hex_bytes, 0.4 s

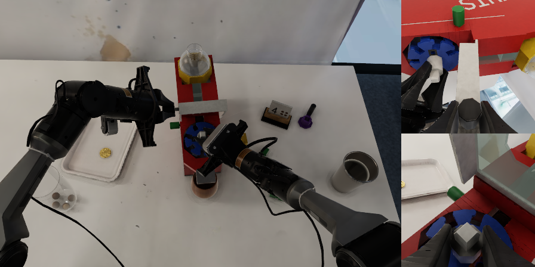R 16 678 386, -65 38 66, 65 -18 74, 26. L -68 565 390, 54 73 41, -10 -43 90, 19. Camera 854, 1 86 50, 100 -1 0

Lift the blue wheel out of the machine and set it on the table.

8E38037678047FD7F8D848007FC801800800800DED
